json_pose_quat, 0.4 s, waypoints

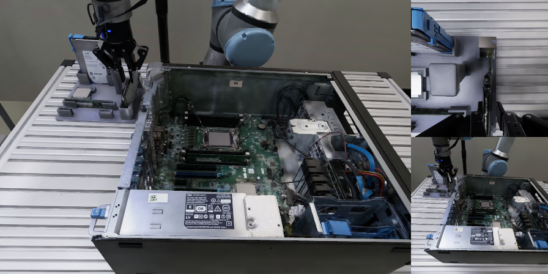R 162 -286 95, -6 2 -100, 3 100 2, 22. Camera 757 -111 482, -69 6 -72, 3 100 5
{"arm": {"position": [0.162, -0.286, 0.095], "rotation": [0.029, -0.017, -0.999, -0.011], "gripper": 0.022}}

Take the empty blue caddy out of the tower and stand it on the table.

{"arm": {"position": [0.162, -0.287, 0.110], "rotation": [0.029, -0.017, -0.999, -0.012], "gripper": 0.016}}
